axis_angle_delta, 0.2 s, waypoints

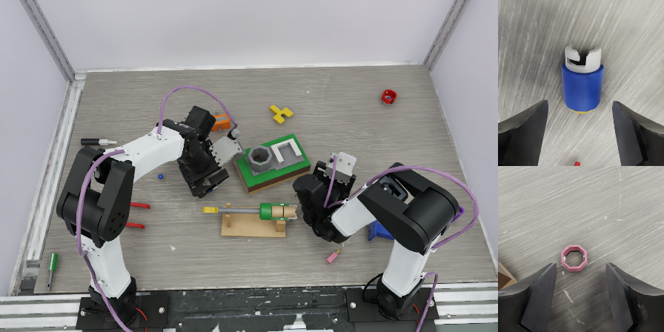R 326 -216 29, 85 -45 -27, -47 -88 -3, 49. L 318 142 33, 13 -23 -96, -91 -41 -3, 64. Camera -182 16 959, 51 -1 -86, -3 -100 -1

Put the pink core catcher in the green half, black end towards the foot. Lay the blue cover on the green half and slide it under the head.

right position: 1.0 0.6 -0.5; rotation: 0.02 0.35 0.94 2.7; gripper: 5.0
left position: 0.0 -0.1 -1.7; rotation: 0.58 0.80 0.15 1.3
